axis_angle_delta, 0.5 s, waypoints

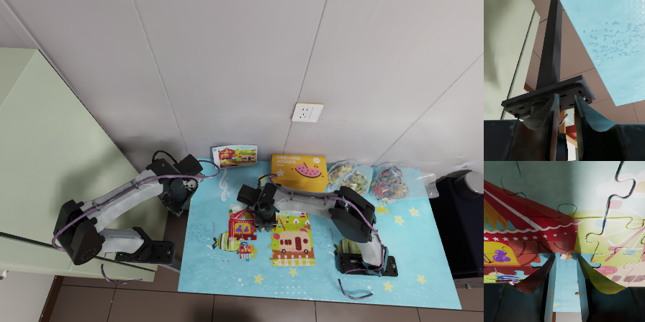R 111 -29 13, -1 0 -100, 7 -100 0, 22. L 127 284 116, 0 0 -100, -47 -88 0, 16. Camera -126 46 1001, 47 2 -88, 6 -100 1

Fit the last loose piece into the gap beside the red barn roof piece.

right position: -1.3 0.5 4.6; rotation: -0.99 0.15 0.01 0.1; gripper: 2.2
left rotation: 0.85 0.30 -0.43 0.1; gripper: 1.6
